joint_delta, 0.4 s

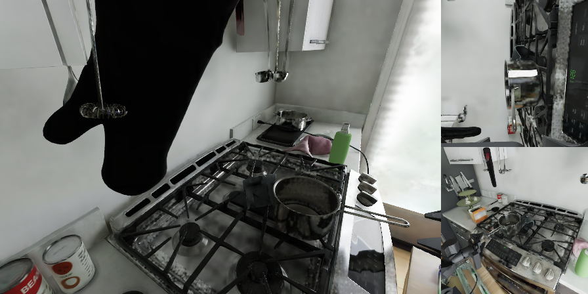R joints 16 49 9 31 23 92, 313 60 159, 98 -13 -14, -14 0 -99, 68. Camera 504 547 508, 51 -74 -43, -83 -56 -2

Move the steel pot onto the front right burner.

R472679550629474494499
